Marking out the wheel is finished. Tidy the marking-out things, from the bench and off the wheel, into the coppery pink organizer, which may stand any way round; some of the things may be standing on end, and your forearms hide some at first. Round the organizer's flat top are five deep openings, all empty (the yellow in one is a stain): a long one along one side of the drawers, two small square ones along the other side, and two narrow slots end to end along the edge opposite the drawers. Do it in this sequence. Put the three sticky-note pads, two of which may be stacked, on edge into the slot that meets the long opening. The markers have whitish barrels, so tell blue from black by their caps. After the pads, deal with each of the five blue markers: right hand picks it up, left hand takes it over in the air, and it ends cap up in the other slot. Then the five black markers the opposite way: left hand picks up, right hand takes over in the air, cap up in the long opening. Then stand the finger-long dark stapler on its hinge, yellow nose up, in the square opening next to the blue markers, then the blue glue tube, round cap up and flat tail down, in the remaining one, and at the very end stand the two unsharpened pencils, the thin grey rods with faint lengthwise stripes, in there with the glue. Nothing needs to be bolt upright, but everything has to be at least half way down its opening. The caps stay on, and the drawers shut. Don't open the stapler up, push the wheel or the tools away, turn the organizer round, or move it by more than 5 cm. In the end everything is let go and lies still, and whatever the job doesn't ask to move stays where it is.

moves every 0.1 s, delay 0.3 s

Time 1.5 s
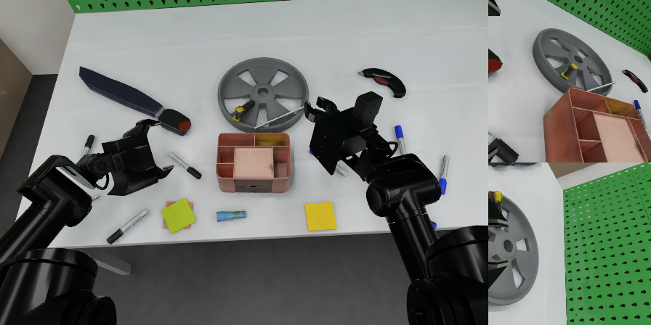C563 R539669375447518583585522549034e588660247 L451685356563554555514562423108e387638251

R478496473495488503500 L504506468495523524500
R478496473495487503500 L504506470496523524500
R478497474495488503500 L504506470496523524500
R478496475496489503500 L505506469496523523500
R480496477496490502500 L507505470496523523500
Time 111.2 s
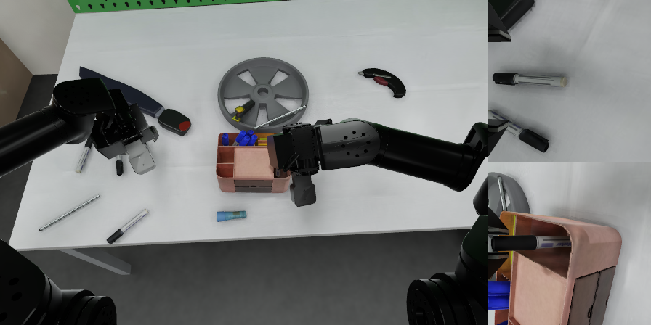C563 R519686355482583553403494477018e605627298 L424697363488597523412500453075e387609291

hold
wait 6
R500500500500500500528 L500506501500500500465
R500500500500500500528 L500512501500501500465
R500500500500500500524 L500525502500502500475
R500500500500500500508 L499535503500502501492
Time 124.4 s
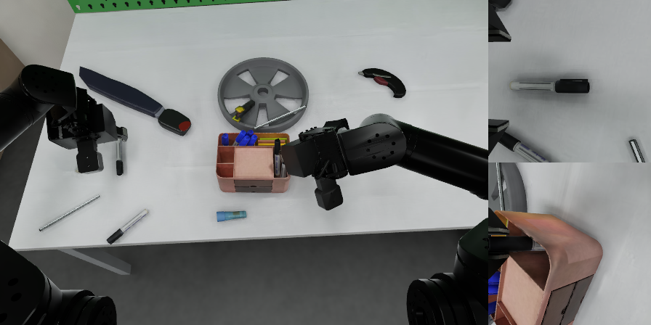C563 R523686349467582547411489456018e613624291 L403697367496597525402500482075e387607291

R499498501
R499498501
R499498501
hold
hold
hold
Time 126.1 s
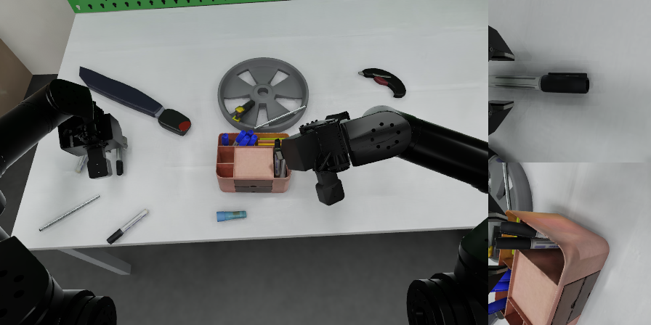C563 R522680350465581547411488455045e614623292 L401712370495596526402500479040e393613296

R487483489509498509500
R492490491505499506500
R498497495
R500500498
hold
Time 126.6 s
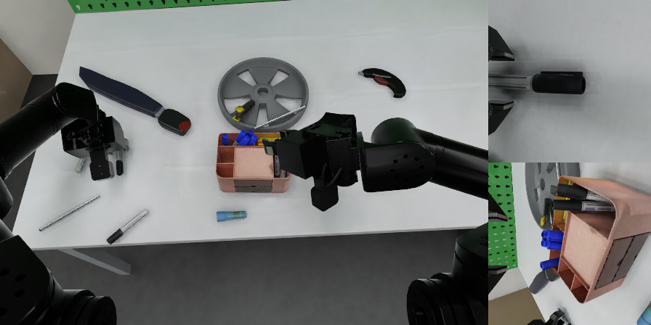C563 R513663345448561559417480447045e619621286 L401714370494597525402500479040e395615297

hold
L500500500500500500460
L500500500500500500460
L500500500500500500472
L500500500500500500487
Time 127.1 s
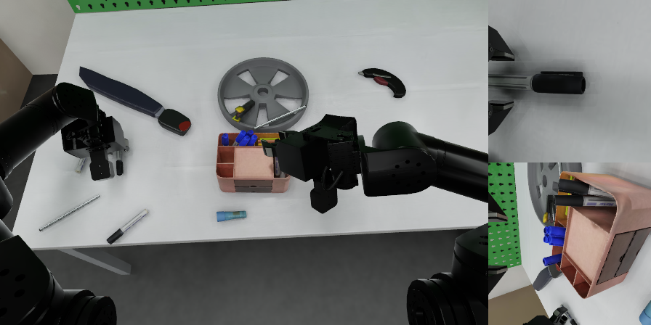C563 R513662345447560559418480447045e619621285 L401714370494597525402500479034e395615297

L500500500500500500487
L500499500500500500487
L500490500
L500480500
L509467501497497498490
L519460499494494496490
L536465499490491492490
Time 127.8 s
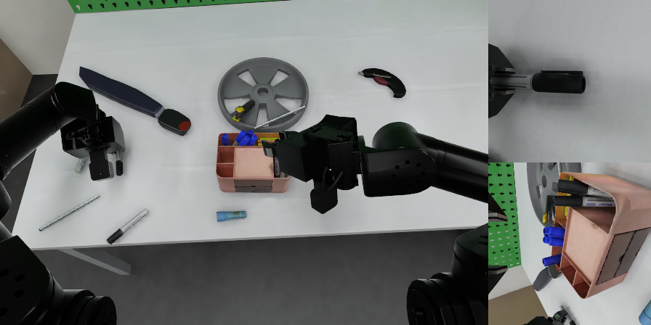C563 R513662345447560559418480447045e620621284 L401711369494597525402499479014e394614297

L546474496486488490490
L552480494484486490490
L552481493483486490490
L551482493483486490490
L551483492483486490490
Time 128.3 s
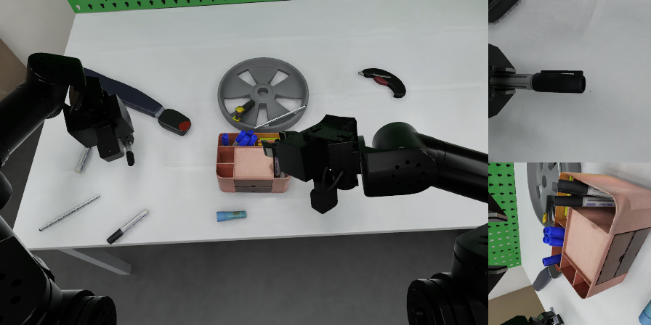C563 R513662345447560559418480447045e620621284 L416697366504600506407505463014e396611300

L551482491483486490490
L553482490483487490490
L554482490483487489490
L554482490483487489490e508511502
R494496500502499502500 L553482490483487490490
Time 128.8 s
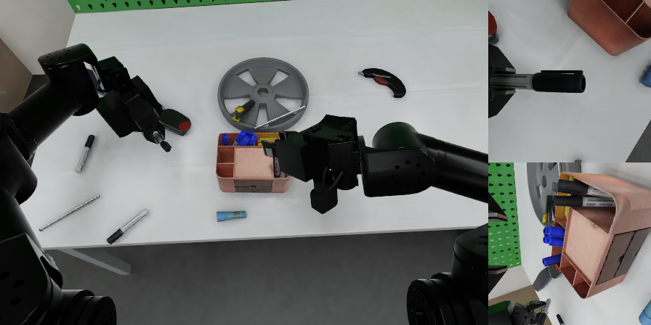C563 R513662345447560559418480447045e619622284 L445686362527593476424505435014e403615305

R489492501505498504500 L555480489483486489490
R475483501509497509500 L548482490485488491490
R464477500512496513500 L541485492487490492490
R457479502512496513500 L529490494491493494490
R456484507510496512500 L520493496494496496490
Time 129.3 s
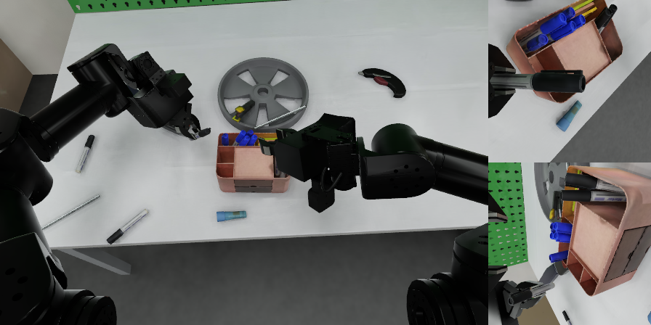C563 R510659346443554562419479444045e618623285 L469677358549578461441497419014e407618306

R462496514505497508500 L510497498497498498490
R470506518501499503500 L504498500
R480507515 L501499500
R485502511
R492500505
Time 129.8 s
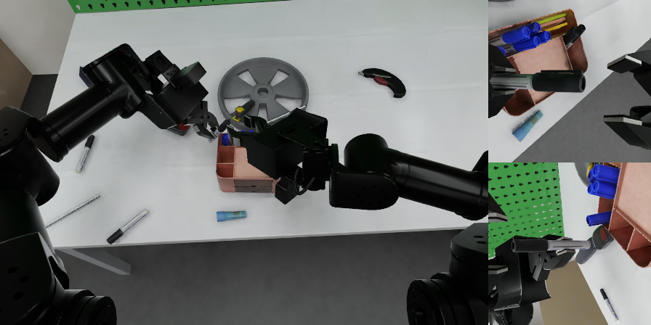C563 R492653350432533566427475437045e610632287 L479674356559569457449491415014e408619306

R496499502
R498499500
hold
hold
hold
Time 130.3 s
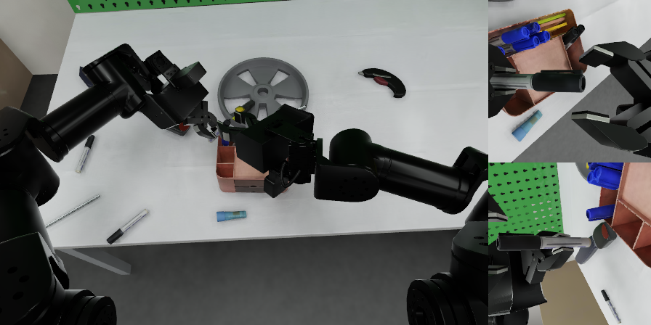C563 R487654354432533566427475437045e605635291 L480673356559569457449491415014e408619306

R500500501500500500460
R500500501500500500460
R500500501500500500466
R499500500500500500483
R499500500500500500483
R500500500500500500483
R500500499
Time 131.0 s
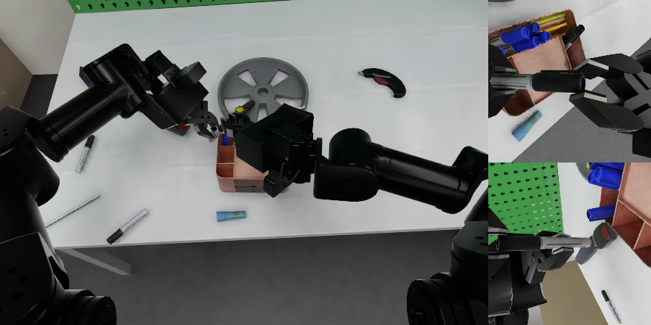C563 R487654354432533566427475437018e605635291 L480673356559569457449491415014e408619306

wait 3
L500500500500500500540
R500500500 L500500500500500500540
L500500500500500500540
L500500500500500500535
L494494504500500500523
L489488508500500500512
R505499498499501498490 L473484514504503502500
R510497496498502496490 L459483516507506503500
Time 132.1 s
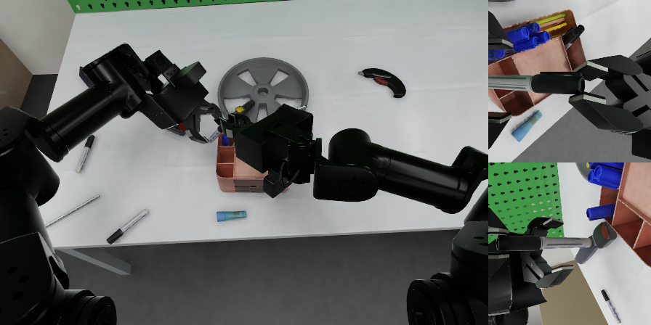C563 R487654354432533566427475437018e605635291 L480673356559568457449490415067e408619306

R522492492496505492490 L448495512512510504500
R531490489494508488490 L445508507515513506500
R538487485493509486490 L443515502515514507500
R542485483492510484490 L443515501516514506500
R543484483492510484490 L443515501516515506500
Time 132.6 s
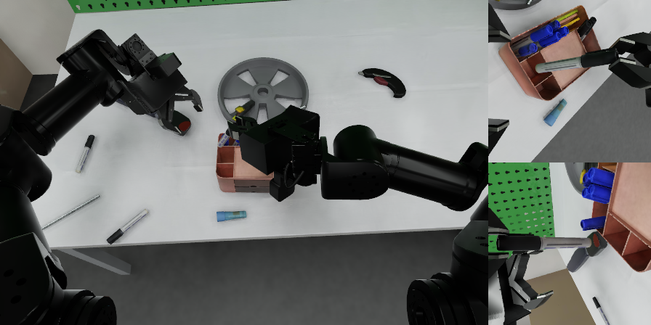C563 R493653351439542567421478442018e607632292 L463668360550576459438499422074e406616307

R541484484493509484490 L443515501515515507500e495492499
R535488488494508487490 L444514501515514507500e496491501
R528491490496506490490 L441514501516514508500
R515501495498503494490 L442513501516514507500
R505509499 L443512501515514506500
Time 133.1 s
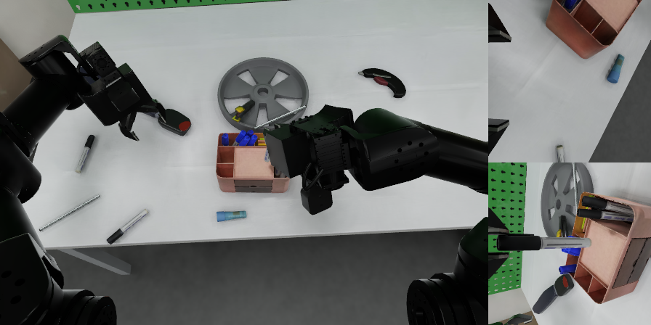C563 R514648342467567567409495460018e612623294 L436676360530591472417511445074e403614305

R502509501 L444510502515514506500
R502505500 L447509503516514505500
L447508503517516505500
L440510501518518506500e462488468
L435512501519520507500e458488459
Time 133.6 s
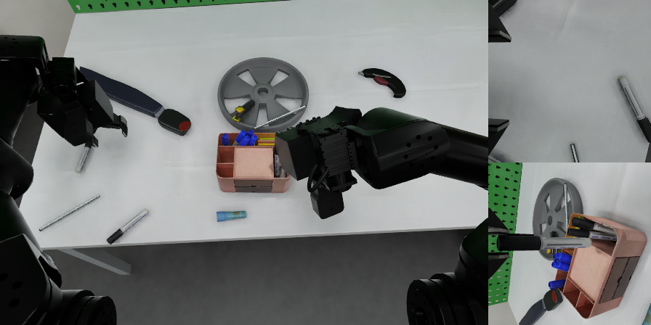C563 R519649340474570566407500463018e613621294 L409684360513599492404510472074e400610304

L432513499520521508500e458490454
L442514497516518507500e466494458
L457517493511513506500
L480520496505507503500
L493521496
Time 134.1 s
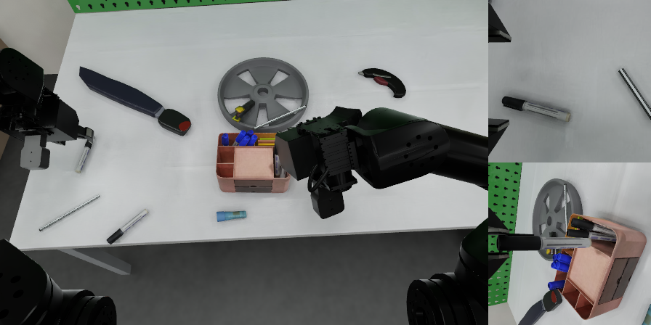C563 R519649340474570566407500464018e613621294 L382689362505598520400504502074e387606291

L499513498
L499506498
L497502499
L497501499
L498501499
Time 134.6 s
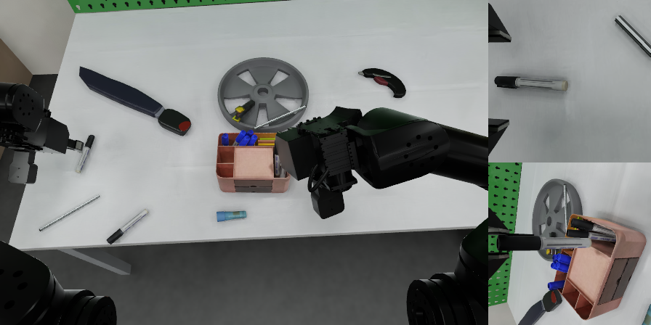C563 R519649340474570566407500464018e613621294 L375696361503596526401500512074e383607285

L498501499
hold
R499506500501502501490
R499512500501504501490
R498530497
R497543497
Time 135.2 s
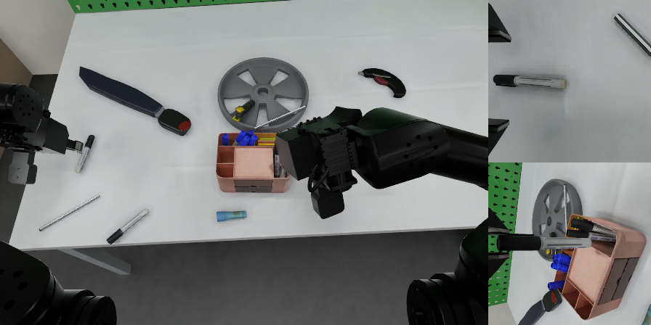C563 R520650341475570567407500464018e613622293 L375697361503597526401500512074e383607285

R499555496
R500559496
R501554501495501500490
R500547507491501500490
R497527514490501501490
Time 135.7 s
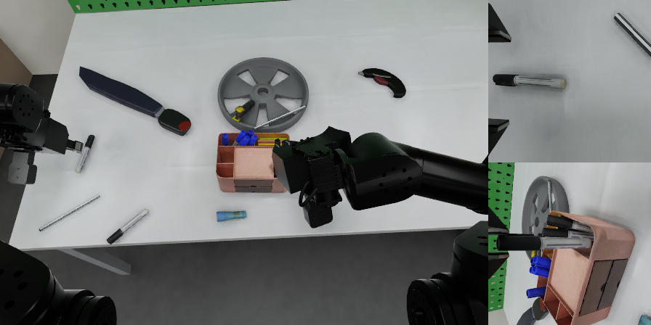C563 R519667341476568569406500466018e613628288 L374697361503597526401500512074e383607285

R496514516490500501490
R495502517493500501490
R497499515495500500490
R497499510496500501490
R498499510496500501490
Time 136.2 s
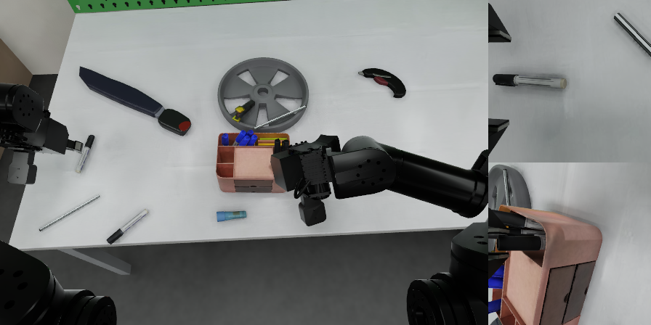C563 R519684346476579557405494468018e609632289 L374697361503597526401500512074e383607285

R498499506
R498498503
R498498500
R498498500
R498498500
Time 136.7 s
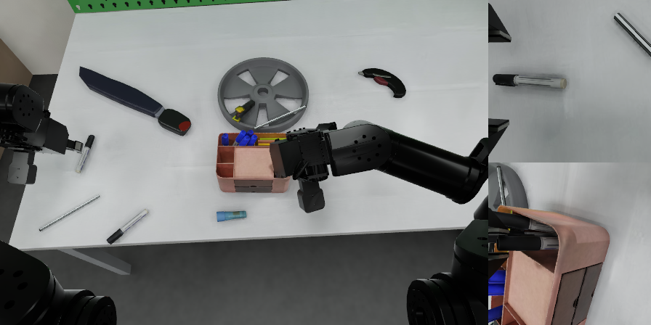C563 R519685350476582552405492468018e607631292 L374697361503597526401500512074e383607285

R498498500
R499498500
R499499500
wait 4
R500500500500500500528 L500506501500500500466
R500500500500500500528 L500512502500501500466
R500500500500500500524 L501524503499502500475
R500500500500500500508 L501534504499503500492
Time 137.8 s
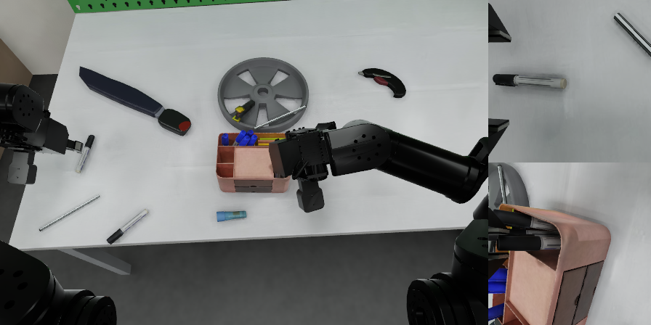C563 R518684350476582552406492468021e607631293 L374697362503596526401500511065e384608286

R501491499 L502534503
R502481497 L502530501
R497463496498502506500 L501520502
R494451496496503512500 L501514501
R491451498495504515500 L500506501
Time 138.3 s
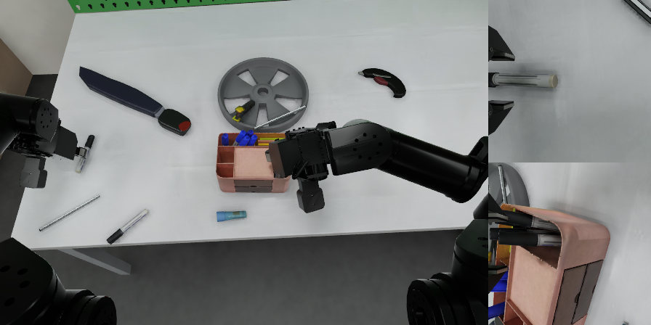C563 R518682349476582552406492468045e607631293 L374709364504597526401500515040e388613289

R492458499494504516500 L501503500
R493472499496503512500
R497482500498503507500
R499493498498501504500
hold
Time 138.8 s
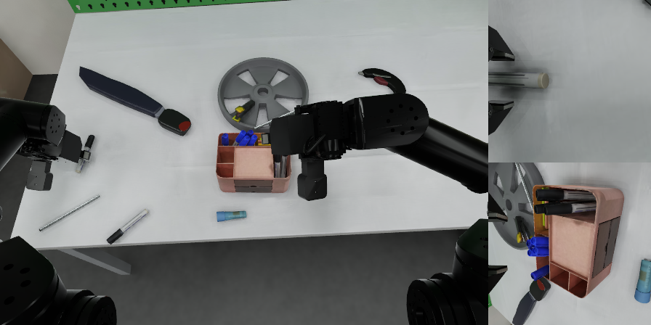C563 R514661347460579546408469474045e611626293 L374714364504597525401500514040e390616292

R502502500
hold
hold
hold
hold
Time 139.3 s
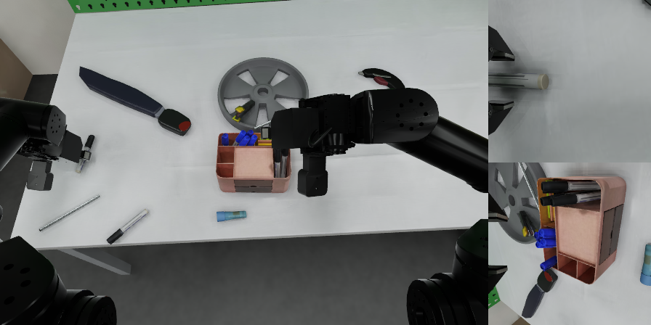C563 R513658347457578545410464476045e612625292 L374714364504597525401500515040e390616292

hold
L500500500500500500460
L500499500500500500460
L500499500500500500472
L500500500500500500487
L500499500500500500487
L500499500500500500487
L500490500
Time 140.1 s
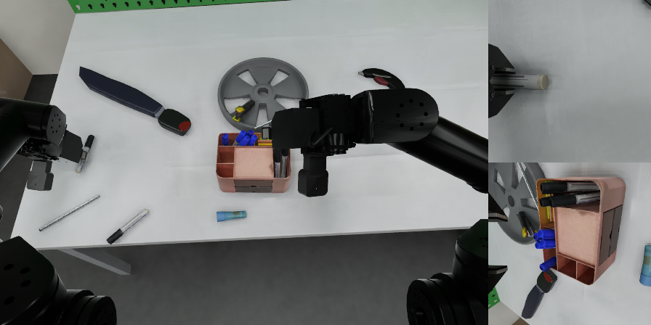C563 R513658347457578545410464476045e612625292 L374714364504597525401500515014e390615291

L500481500
L509468500503502498490
L519461499505505497490
L537466496508509494490
L552475493510512492490
L559482489509514491490
L559483487509514491490
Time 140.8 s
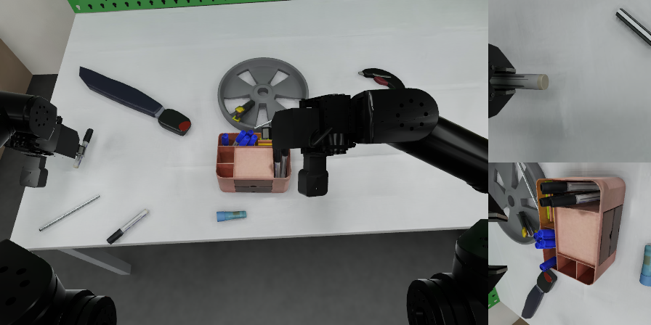C563 R513658347457578545410464476045e612625292 L380702363508595529402502519014e384610285

L559482488510513491490
L558483487510513491490
L558483487509513491490
L559483487509513490490
L559483488509513490490
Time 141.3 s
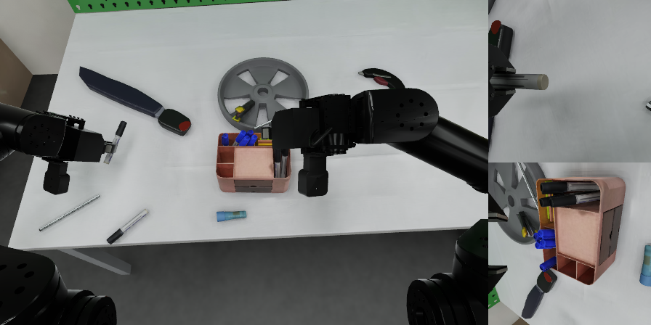C563 R513658347457578545410464476045e612625292 L409692360530586542410511542014e377605273

L559483487509513491490
L559483486510513491490
L559483486510513491490
L559485485509513491490
L561484486509514490490
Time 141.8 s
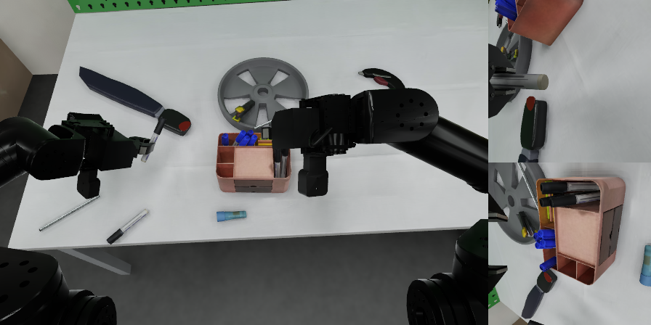C563 R513658347457578545410464476045e612625292 L439682355553571546424516563014e375605269

R496496500499501502500 L561484486509514490490
R492492501498501505500 L560484486509513491490
R482482503496503511500 L554485487507512492490e510521510
R475475505494504516500 L547487489506510492490e510521510
R468481508494503516500 L532491493505507494490
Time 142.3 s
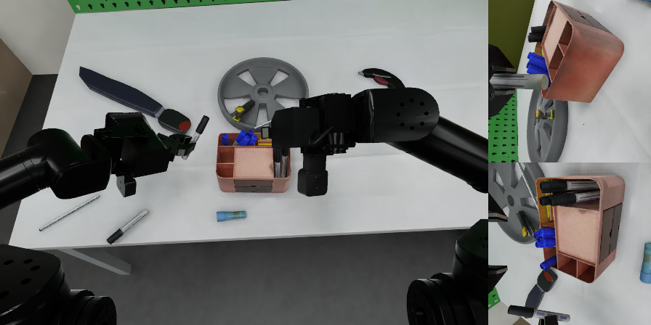C563 R512657347456578545410462477045e611626292 L468673350573553543443513581014e377609272

R466491511494503514500 L522495494503505496490
R471505510497501508500 L510498497
R477515509499500503500 L504500498
R484515507
R488509505
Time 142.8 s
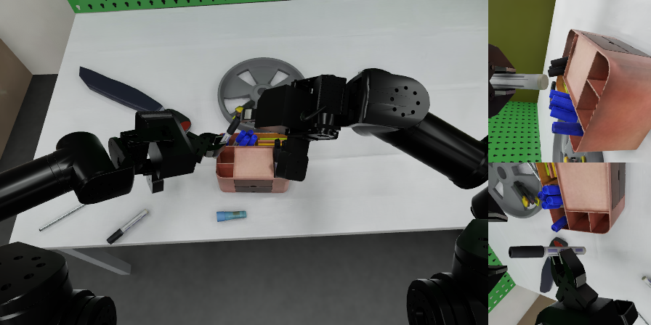C563 R500650351441570541420441487045e606629295 L485668347583542537455510589014e381615276

R493503502
R497500500
R498499500
hold
hold
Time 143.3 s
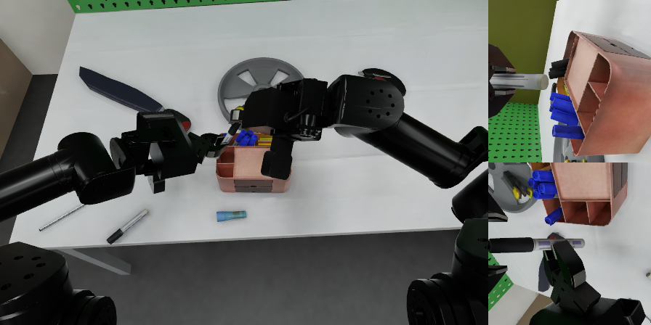C563 R495655354440569541421440488045e601633297 L486668347583541537455510589014e381616276

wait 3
R500500500500500500460
R500500500500500500460
R500500500500500500466
R500500500500500500482
R500500500500500500482
R500500500500500500482
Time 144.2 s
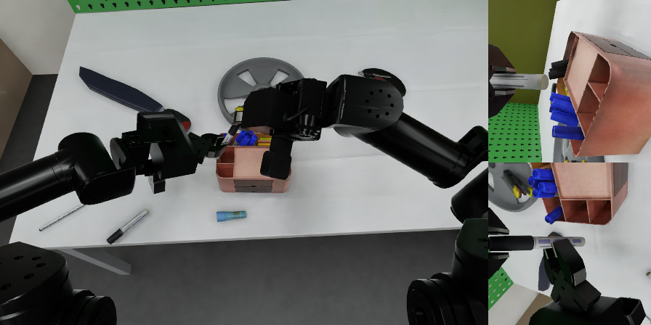C563 R494655354440569541421440487018e601633297 L486668346583541537456510589014e381616276

L500500500500500500540
L500500500500500500540
L500500500500500500540
L500500500500500500535
L493496496500500500523
L485492493500500500512
R504498497502500497490 L468493487498498504500
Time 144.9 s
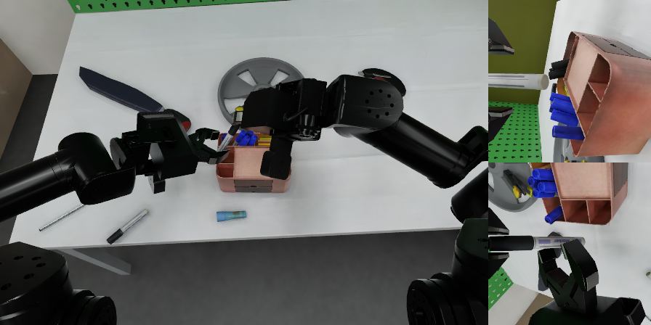C563 R494655354440569541421440487018e601633297 L486668346583541537456510589057e380615275

R508497495503500495490 L456494483497497507500
R518495490507499489490 L450506479494496513500
R527494487511499484490 L449516479492494517500
R532490483514499481490 L450520478491493518500
R536489482514499479490 L451519478491493518500
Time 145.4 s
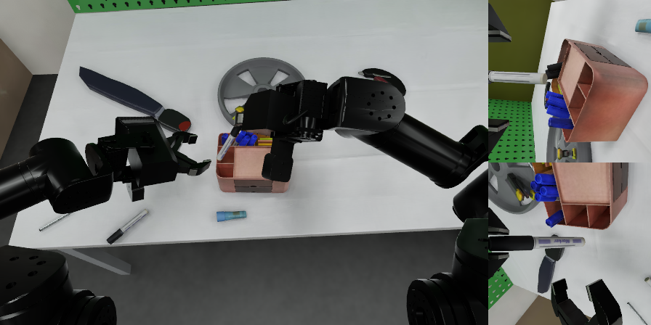C563 R496654352444571543418445485018e602632297 L473667340580548537453511588074e375607267

R536489481514499479490 L451519478491494518500
R535489482515499479490 L451519478491494518500
R529493484512499482490 L451520479491493518500
R524495487510499485490 L452520478491494518500
R514503494506500492490 L452520478490494517500
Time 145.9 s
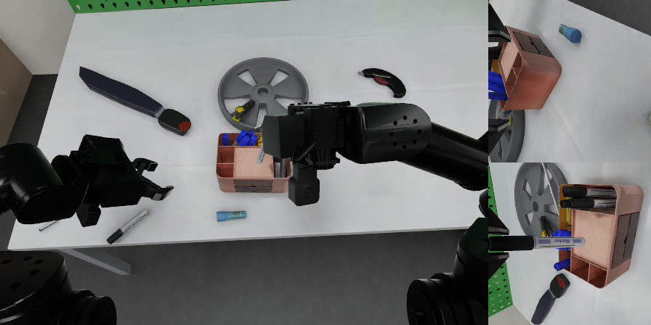C563 R515649342472574562405485474018e609626295 L446679326553579532439508579074e372597257

R505511498 L452520478490494517500
R502510499 L459520483492494515500
R502506498 L467521485494495512500
R502502499 L484520492496498506500
R502501500e503494501 L496519497498499502500
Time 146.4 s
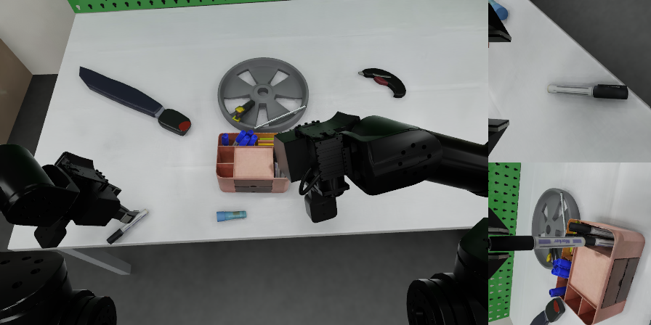C563 R520651339480570568404500472018e612624294 L423690315524595522430501571074e372595255

Re503494501 L501511500
R501498501 L500505499
hold
hold
hold
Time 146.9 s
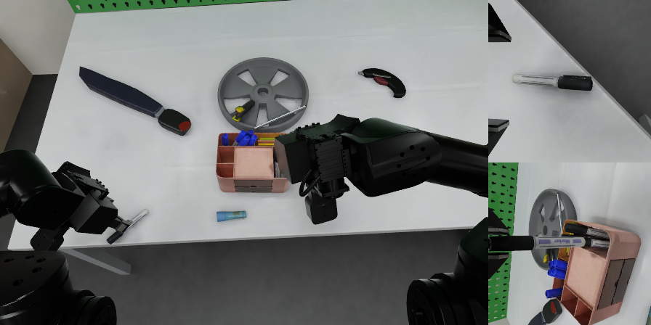C563 R521651339481571568404500473018e612623293 L419697313518597519428500570074e372598257

hold
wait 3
R500503500
R500506500
R500507500
R500508500
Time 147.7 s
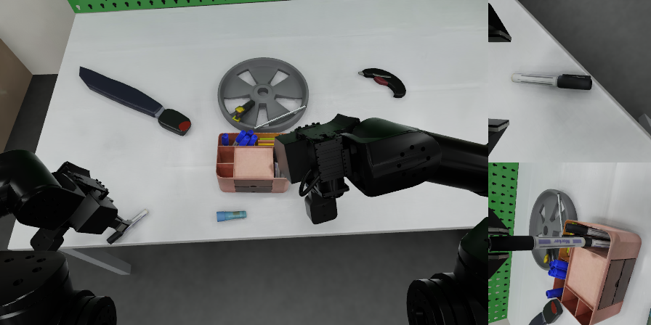C563 R521651339481571568404500473018e612623294 L419697313518597519428500570074e372598257

R500509500
R500508499
R501508499
R501509500
R501508500
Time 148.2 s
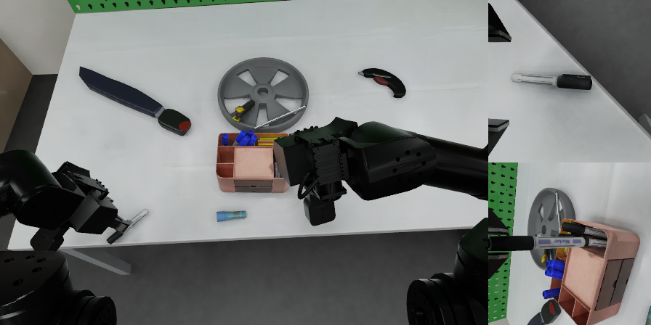C563 R520654339481570568404500473018e612624293 L419697313518597519428500570074e372598257

R501508500
R501508500
R501508500
R501508500
R501509500
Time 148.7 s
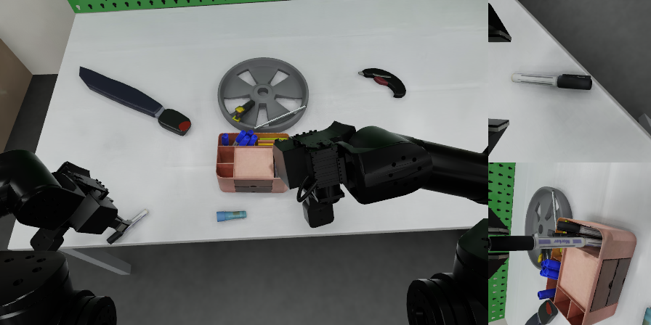C563 R520657339480570568404500472018e612625292 L419697313518597519428500570074e372598257

R501508500
R501508500
R501509500
R501508499
R501508499
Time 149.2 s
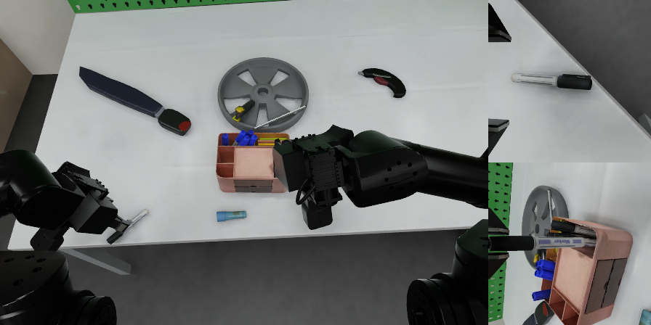C563 R520660339480570568404500472018e612626291 L419697313518597519428500570074e372598257

R501509500
R502508500
R502508500
R501509500
R501509499
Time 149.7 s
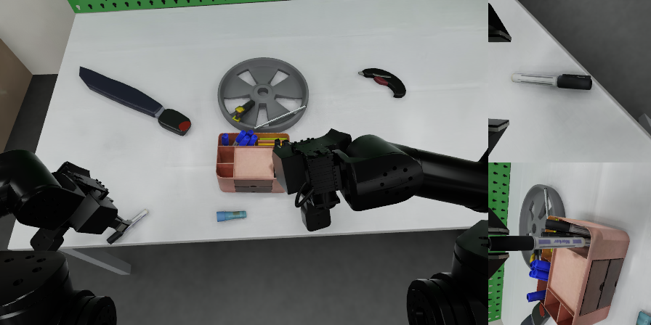C563 R520663339480570568404500472018e612628289 L419697313518597519428500570074e372598257

R501508499
R501508500
R501508500
R501508500
R501509500
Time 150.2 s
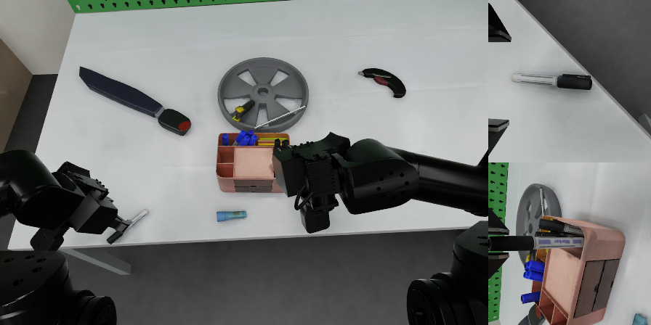C563 R520666339480570568404500472018e612628288 L419697313518597519428500570074e372598257

R501508499
R501505499
R501503500
R501502500
hold
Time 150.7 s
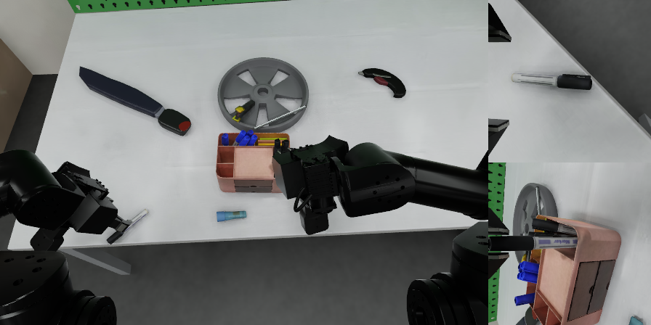C563 R520669339481570568404500473018e612629287 L419697313518597519428500569074e372598257

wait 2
R501504501499500500490
R501507503498500500490
R503515506495500500490
R503520508493500501490
R504523511492500501490
R503524511492500500490
